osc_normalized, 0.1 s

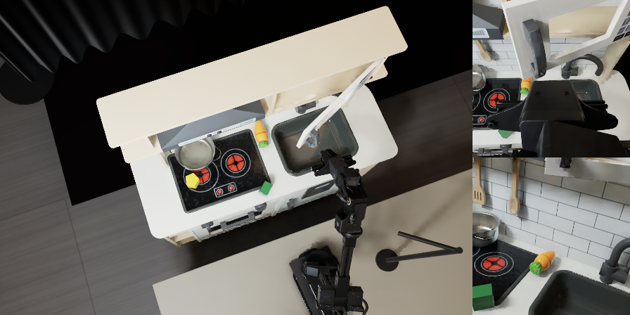R 241 -73 376, 80 -10 -59, -11 -99 1, 2. Camera 65 238 1425, 24 -10 -97, -41 -91 0

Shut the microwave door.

[0.081, 0.032, 0.009, -0.009, -0.003, -0.004, 0.95]
